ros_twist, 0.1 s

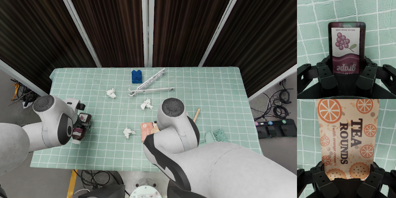R 374 -79 93, -1 0 -100, -100 -9 1, 76. L 389 350 54, -1 0 -100, -16 -99 0, 59. Camera 200 -11 881, 40 2 -92, 4 -100 0

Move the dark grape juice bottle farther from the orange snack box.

right_twist: {linear: {x: -0.109, y: 0.102, z: -0.005}, angular: {x: 0.00, y: -0.03, z: -0.09}}
right_gripper: {position: 0.036}
left_twist: {linear: {x: -0.022, y: 0.054, z: -0.012}, angular: {x: 0.00, y: 0.00, z: 0.00}}
left_gripper: {position: 0.019}
